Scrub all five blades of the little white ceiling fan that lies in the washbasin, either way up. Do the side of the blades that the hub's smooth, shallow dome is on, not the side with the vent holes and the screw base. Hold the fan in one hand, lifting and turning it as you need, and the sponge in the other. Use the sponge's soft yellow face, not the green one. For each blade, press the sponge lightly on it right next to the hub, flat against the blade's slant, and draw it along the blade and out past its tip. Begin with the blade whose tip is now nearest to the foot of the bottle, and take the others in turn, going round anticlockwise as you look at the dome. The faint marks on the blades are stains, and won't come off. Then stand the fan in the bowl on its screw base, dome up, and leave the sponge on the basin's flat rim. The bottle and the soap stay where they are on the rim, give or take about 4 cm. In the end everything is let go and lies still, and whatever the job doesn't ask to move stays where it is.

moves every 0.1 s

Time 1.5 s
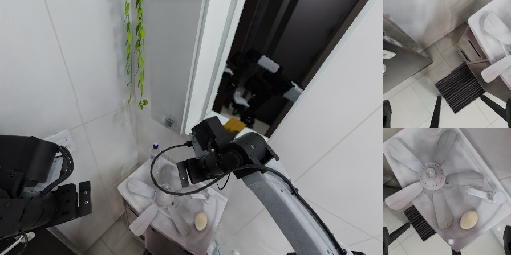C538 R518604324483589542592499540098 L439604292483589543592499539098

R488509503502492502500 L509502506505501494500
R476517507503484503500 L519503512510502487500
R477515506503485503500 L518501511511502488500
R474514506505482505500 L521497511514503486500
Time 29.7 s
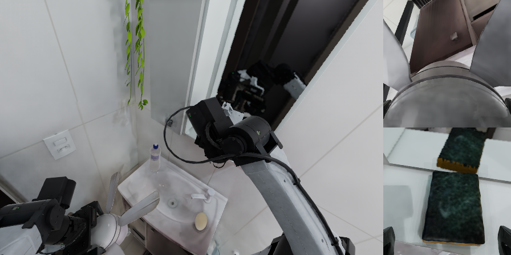C538 R536578340534554577592497461089 L455645290539590520459497591093

hold
hold
hold
R498503506501497501500
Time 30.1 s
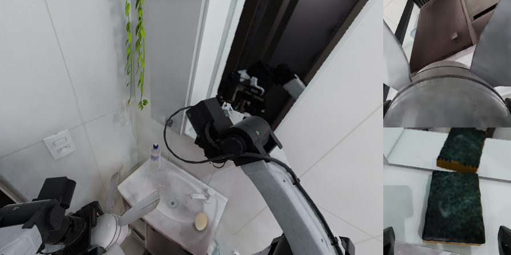C538 R536578340535554577592497460089 L455645290539590520459497591093

R497506512501495502500
R500506515502494503500
R502500514504494505500
R503497512506494506500
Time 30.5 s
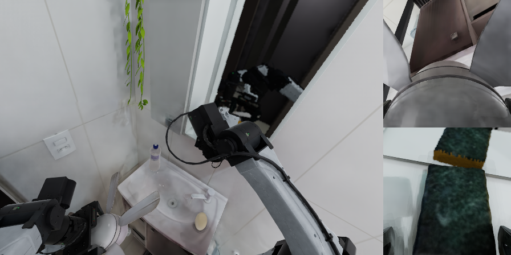C538 R538585344536556575592493461089 L455645290539590520459497591093

R502496511506494506500
R498494509505495506500
R497493509505495505500
R498493508505495505500
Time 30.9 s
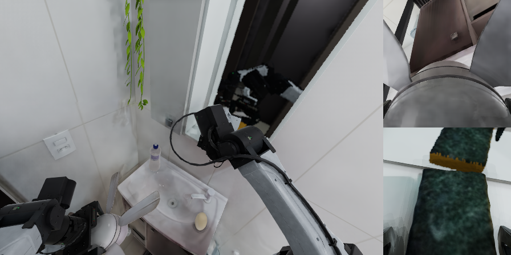C538 R540586347535555575592494461089 L455645290539590520459497591093

R499496506504496504500
R500494505505496504500
R500492504505496504500
R500493504504497504500
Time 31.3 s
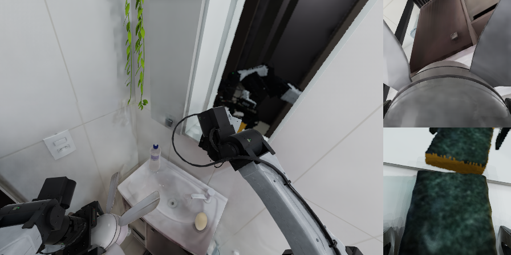C538 R542588348536555576592495461089 L455645290539590520459497591093

R500494502503497503500
R499495500502498503500
R498495499502497503500
R498495499502497503500
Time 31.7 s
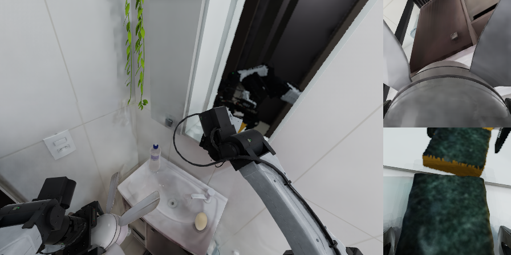C538 R543588349536555576592495460089 L455645290539590520459497591093

R498495499502497503500
R498495499502497503500
R498495499502497503500
R498495499502497503500
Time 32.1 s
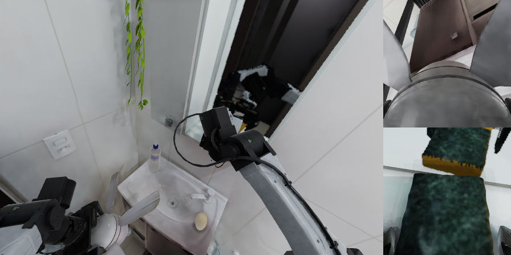C538 R543588349535555576592496460089 L455645290539590520459497591093

R498494499501497502500
R497494500502498502500
R497495500
R498494500
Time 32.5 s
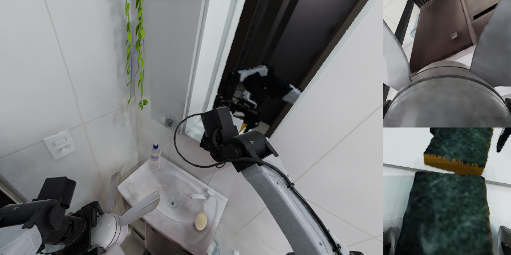C538 R542588348533555576592497462089 L455645290539590520459497591093

R499495500
R499496501
R499498501
R499498501
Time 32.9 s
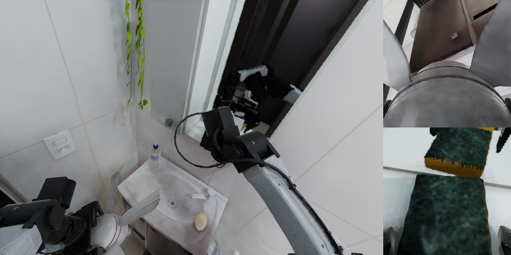C538 R542587349533554577592498462089 L455645290539590520459497591093

hold
hold
hold
R500499500500500500460
R500499500500500500460
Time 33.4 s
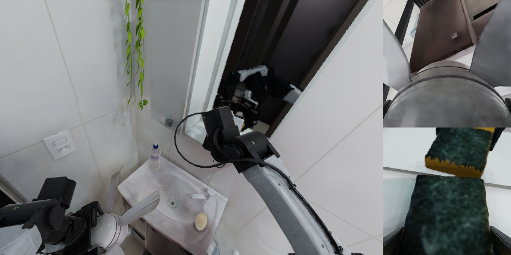C538 R542587349533554577592498462065 L455645290539590520459497591093

R500499500500500500472
R500499500500500500484
R500499500500500500484
R500499500500500500484
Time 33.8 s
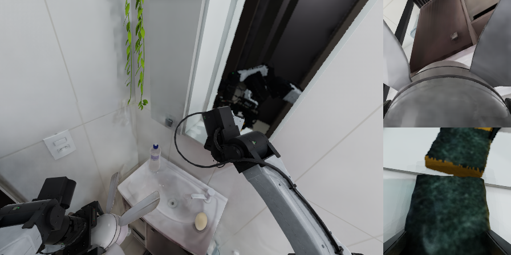C538 R542587349533554577592499462059 L455645290539590520459497591093

hold
hold
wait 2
R502494495498501498490 L500500501
R505486491496502497490 L500499502501500500490
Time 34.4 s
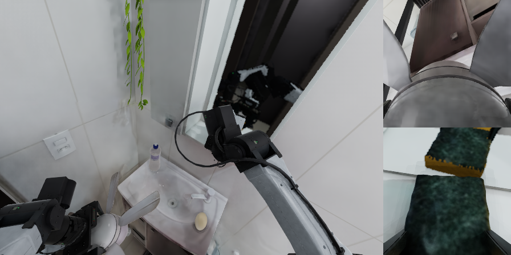C538 R543585348532554578592500462059 L455645290539590520460497591093

R497484480495498496490 L501500504501499499490
R487490471494494495490 L501501505501499498490
R487501473493494494490 L502501504
R487507471493492494490 L502503505501498498490
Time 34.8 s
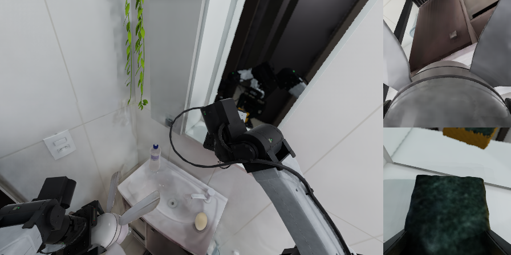C538 R537579342526555579596498470059 L455645291539590521460496591093

R487509468494490495490 L502504505500498497490
R485508466495488496490 L502506505499498497490
R486510462496486497490 L503508504498498497490
R486515461495486497490 L503509504498498497490
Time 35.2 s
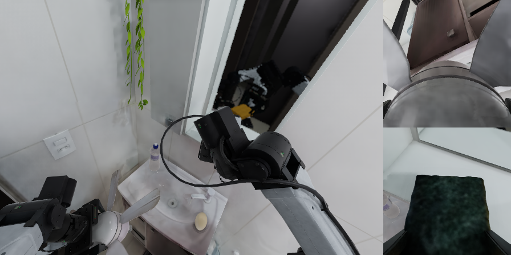C538 R530579332514557581599495487059 L455645292540589522459496591093

R486518466494487496490 L503509503498498497490
R484521467494486497490 L503510502498498497490
R482524467494486497490 L503511502497497497490
R484524469494487498490 L503512501497497497490
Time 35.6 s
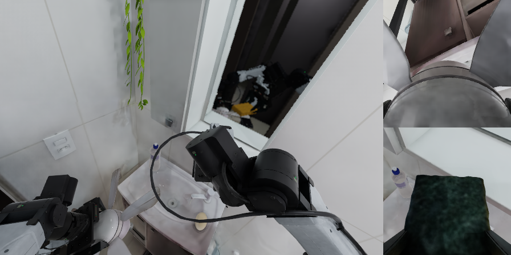C538 R523583321499559581600494505059 L455646294540588523458495591093

R484524469494487499490 L503513500496498497490
R483526468493487499490 L503514499496498497490
R483527469494487499490 L503514499496498497490
R484528468493487498490 L503514499496498497490
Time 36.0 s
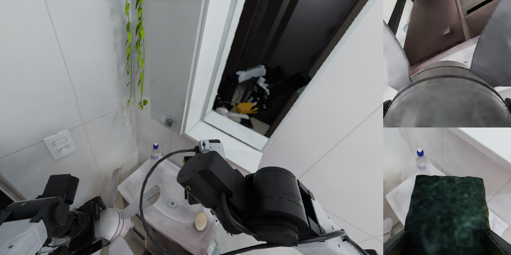C538 R517587313487562577598495521059 L455647295541588524457495590093

R486530467493487498490 L503515498496498497490
R486529468493487498490 L503516497496498497490
R488531466493487497490 L504516497496497497490
R489530465493487497490 L504516497496497497490
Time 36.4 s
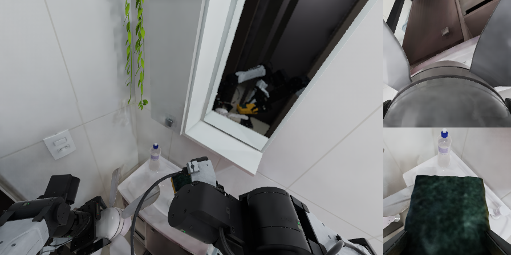C538 R510595301473567569592495539059 L455648296541588524456495590093

R490530465493488497490 L504516497496498497490
R491529465493488497490 L504516497496498497490
R492530464493488496490 L504516496496498496490
R494528465493488496490 L504515496496498496490
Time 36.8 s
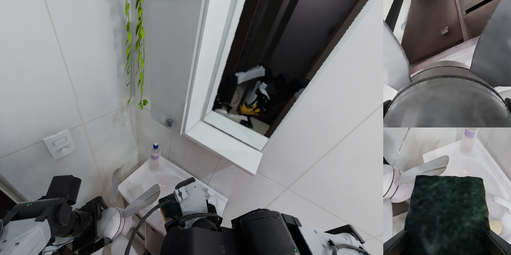C538 R505602289464571560583496555059 L456649296541588525455496589093

R494527463494487496490 L504515496496498496490
R494526462494487496490 L504515496496498496490
R494525463494487496490 L504515495496498497490
R495524462495488496490 L504515494496498496490
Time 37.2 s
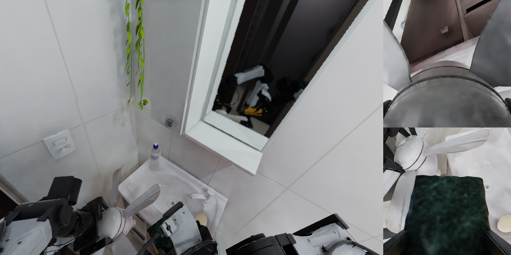C538 R503607277456576549572497569059 L456650297542587525455496589093

R495524461496487496490 L504515494496498496490
R495524461496487496490 L505514494496499496490
R495526461497487495490 L504513495496499496490
R496526462498488495490 L504513494496499496490
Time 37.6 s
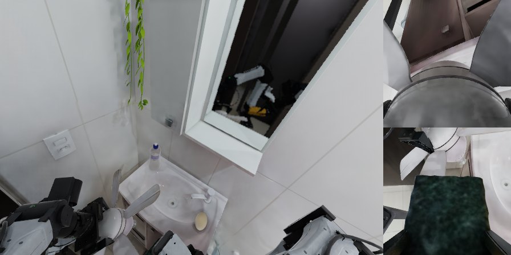C538 R501612264450578538559498581058 L457651297543587525455497589093

R496525463499488494490 L504514494496499496490
R498521473499492495490 L504513493496499497490
R500519478500494496490 L503513493496499497490
R502519481501494496490 L503513492496499497490
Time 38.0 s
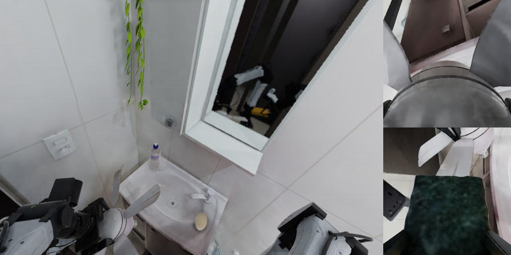C538 R500615254448580531549498587058 L457652297544586525455497589093

R503519482502494495490 L503513492496498497490
R503518486502495495490 L503513492495498497490
R503517489502496495490 L503512492496498497490
R504516491502497496490 L502511493496499497490
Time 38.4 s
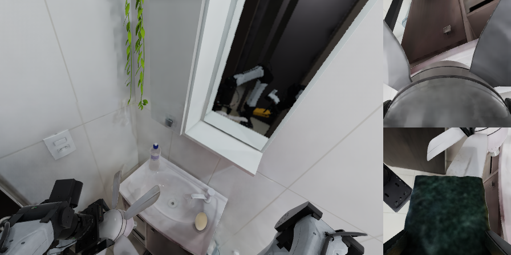C538 R500617250447580527543498590058 L457653296544586525455498589093

R503516491503497496490 L502511492496499497490
R503516491503497496490 L502511492496499497490
R503516491503497496490 L502511492496499498490
R503515494503498496490 L502511492496499498490
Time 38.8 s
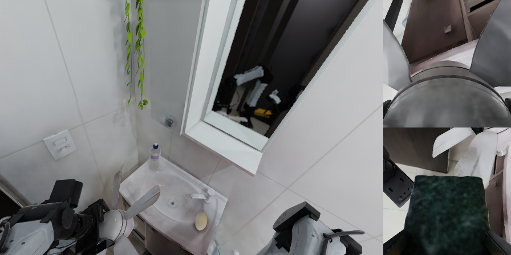C538 R500618247447581525539497592058 L457653296544586524455498589093

R503513497503499496490 L502511492496499498490
R503513499503500496490 L502509493496499498490
R504512500502500496490 L501506497497499498490
R504512500502500496490 L500503499
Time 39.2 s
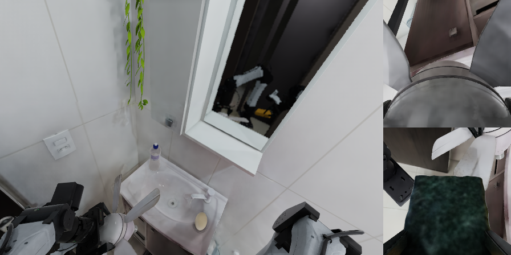C538 R500619246447581525538496592058 L458655294546586522455502589093

R504512500502500496490
R503510500502501497490
R502506500
R501503501
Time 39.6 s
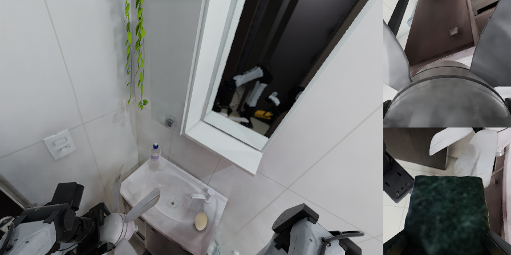C538 R501622246449582526538494592058 L458655294546586522454502589093

R501501502
R501501502
hold
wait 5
R488505507500498500490
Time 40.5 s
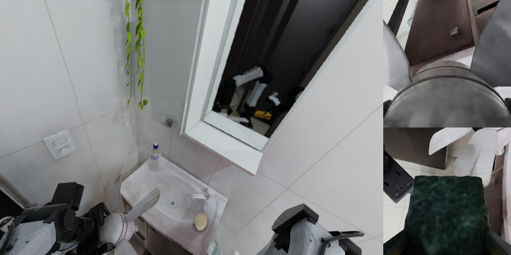C538 R501622246450582526538494592058 L458655294546586522454502589093

R475510513499496500490
R471510514498495500490
R468506515498493503490
R467504516498492504490
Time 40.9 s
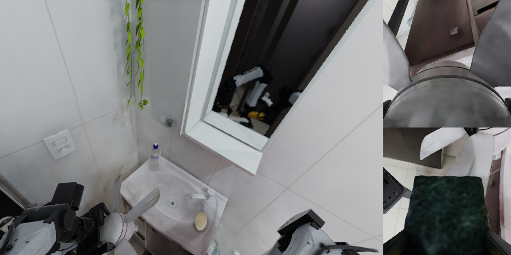C538 R495626252452583528540492591058 L458655294546586521454502589093

R468503518498493504490
R467503521498493505490
R466503521499493506490
R467505520499493505490
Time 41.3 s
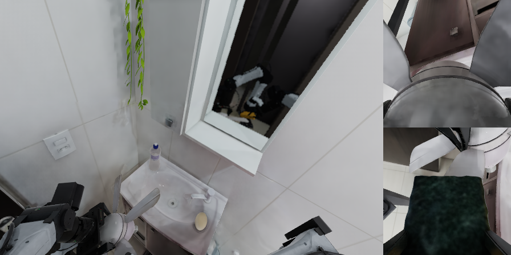C538 R487631263452583528540493591058 L458655294546586521454502589093

R467506522499494505490
R468509521499495504490
R471509521500496504490
R475510515500496504490
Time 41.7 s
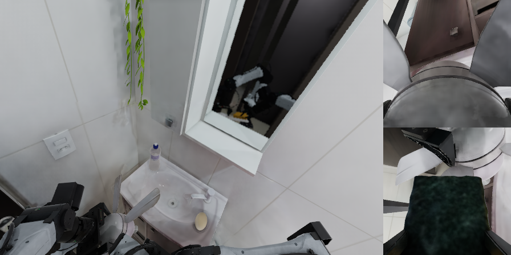C538 R482635272453584528541492591058 L458655294546586521454502589093

R479509511499496505490
R483508508499496504490
R485506506499497504490
R486504504500497504490
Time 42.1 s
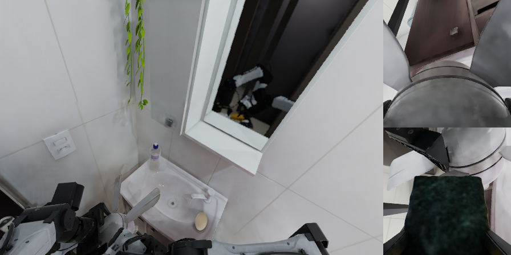C538 R480639275454584528541492591058 L458656294546586521454502589093

R489504503500498504490
R491504503500499503490
R492504503499499503490
R494505504
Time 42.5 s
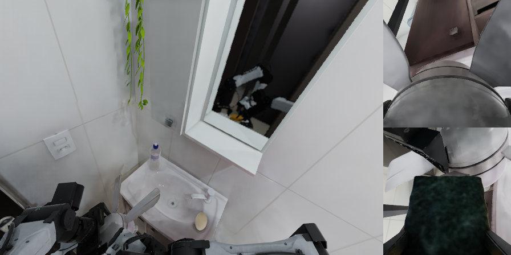C538 R479641276453583529541492591058 L458656294546586522454502589093

R495505504500499502490
R496504502
R497503501
R497502501
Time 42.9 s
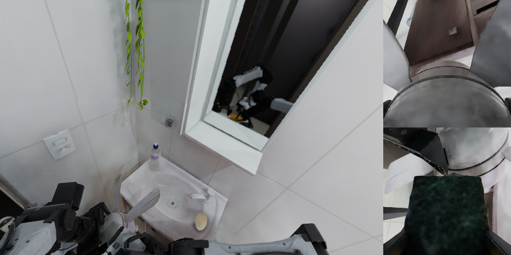C538 R479642276452583529542493591058 L458656295546586522454502589093

R497502501
R498502500
R498501499
R498501499
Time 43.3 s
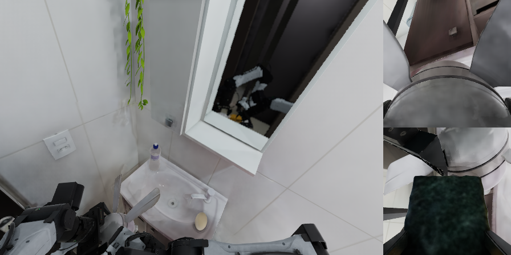C538 R478642277451583529541492591058 L458656295546586522454502589093

R499501499
hold
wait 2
R505500498499503499490
R511500497500506498490
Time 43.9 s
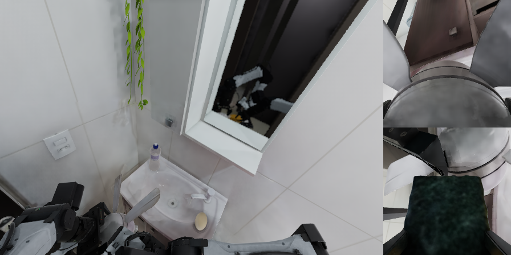C538 R478642277451583529541493591058 L458656295546586522454502589093

R516498492500506497490
R521496488500506497490
R526494483501505497490
R532492480500504497490 L499499502
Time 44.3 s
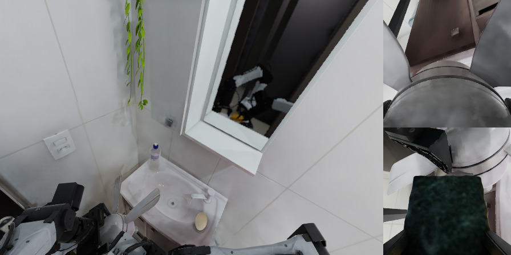C538 R480641273451582530543493590058 L458656294546586521454503589093

R535492479500504497490 L499499502
R536493481501505497490 L499499502
R535494483502506497490 L499499502
R535495485503506498490 L500499502
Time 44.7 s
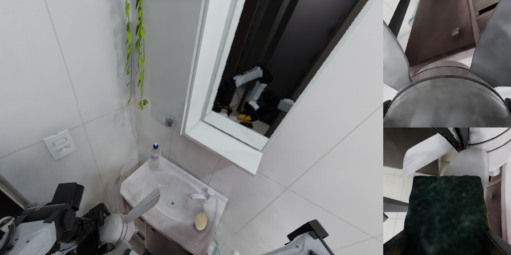C538 R486638264450582529542494590058 L458656294546586521454503589093

R534495485503505498490 L500499502
R535495485503504498490 L499499502
R533496486503504498490
R531496488502504498490
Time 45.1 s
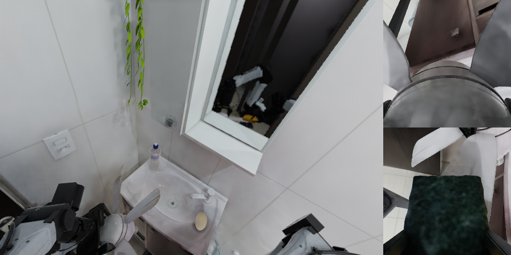C538 R492637256448580530542493591058 L458656294546586521455503589093

R529497492502504498490
R526497494501503498490
R523497496501503498490
R520496497500502498490
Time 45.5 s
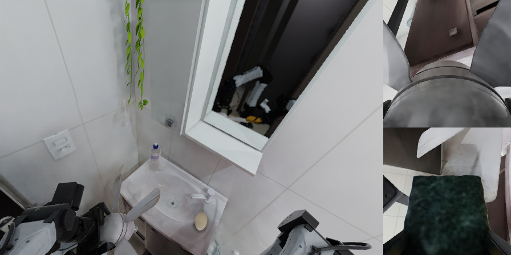C538 R496637252448579531541493591058 L458656295546586522455502589093

R518496498500502498490
R517496498
R516495497
R516495497500501498490
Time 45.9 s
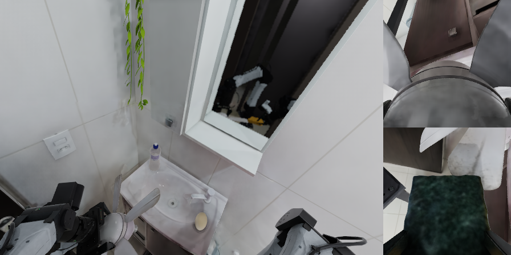C538 R499637250448580530541493591058 L458656295546586522455501589093

R513494499
R507492501
R504491503
R503490503
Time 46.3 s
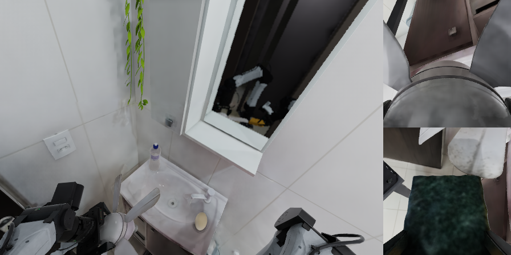C538 R501638249450582529541492591058 L458656295546586522454501589093

R503490503
R503490503
R501490503
R500491502
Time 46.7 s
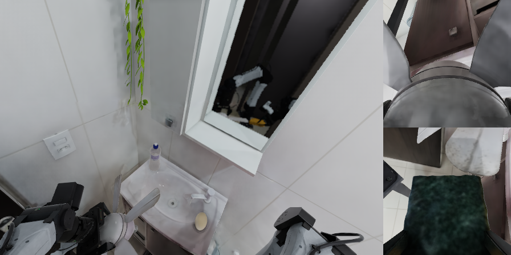C538 R501637249451582530541492591058 L458656295546586522454502589093

R499493503
R499495503
R499496502
R499497501
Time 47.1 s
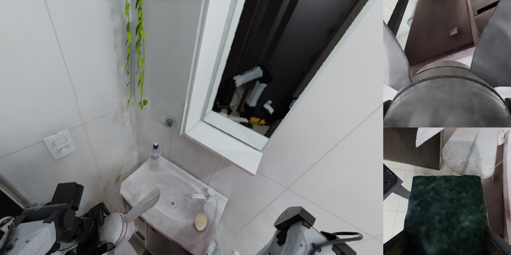C538 R501636250450581531542492590058 L458656294546586522454502589093

hold
hold
hold
hold
R508490505499499495490 L500500500508513504490
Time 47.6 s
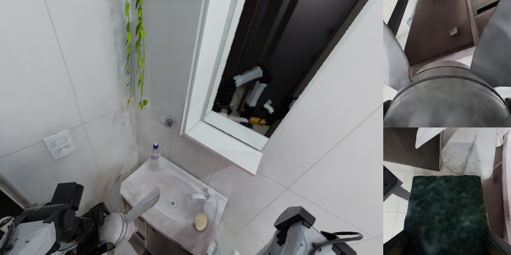C538 R501635250449580531542492590057 L458656294546586522455502589093

R517480510497499490490 L500500500515526508490
R519471514494500489490 L500500500525544512490
R520470516493500488490 L500501500531556516490
R518474517492499488490 L499502500532558516490
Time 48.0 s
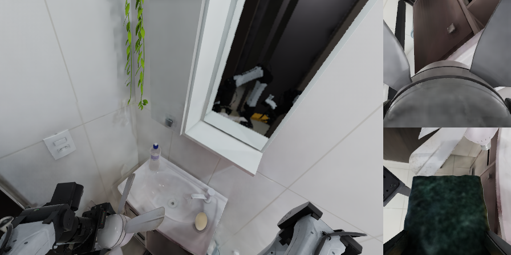C538 R504623254452584527545497589057 L458655295546586523490480597093

R515476516491498488490 L500502500531556516490
R501482517490497492490 L497503501522540513490
R487486516490496497490 L495504501514525509490
R485496508492494498490 L494504501508513506490
